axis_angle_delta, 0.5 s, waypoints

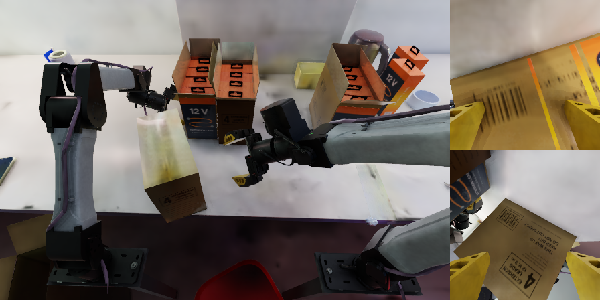R 243 -3 112, 20 76 -62, -77 -27 -58, 89. L 500 172 63, 12 -86 -50, 96 -3 28, 93. Camera -85 3 563, 63 3 -78, 3 -100 -1

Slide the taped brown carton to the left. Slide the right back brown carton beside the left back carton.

right position: -0.9 -8.4 -1.3; rotation: -0.76 0.40 -0.51 12.2; gripper: 8.9
left position: -1.0 -5.2 1.8; rotation: -0.59 -0.29 -0.75 6.2; gripper: 9.3
